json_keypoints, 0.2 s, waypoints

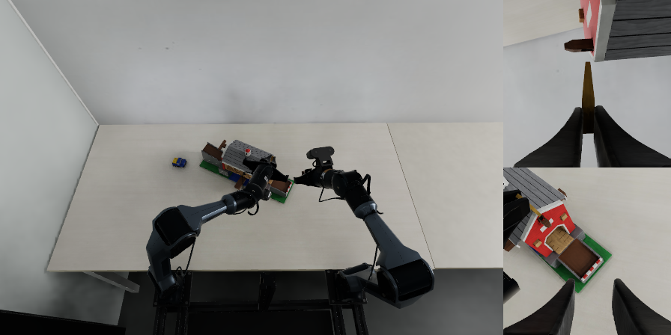R 317 -175 244, 60 26 -76, 24 -96 -14, 30. L 395 -52 213, 85 -35 -40, 42 91 9, 9. Camera -170 17 1070, 53 0 -85, -1 -100 -1
{"right": {"points": [246.0, -206.1, 335.1, 311.6, -151.4, 247.3, 323.3, -199.0, 240.4]}, "left": {"points": [293.5, -10.2, 260.8, 401.1, -39.1, 213.8, 389.0, -65.3, 211.3]}}

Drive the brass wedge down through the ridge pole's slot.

{"right": {"points": [246.1, -206.2, 335.1, 311.6, -151.1, 247.4, 323.4, -199.2, 240.3]}, "left": {"points": [294.1, -10.8, 258.0, 400.9, -41.8, 211.7, 392.8, -60.0, 209.5]}}
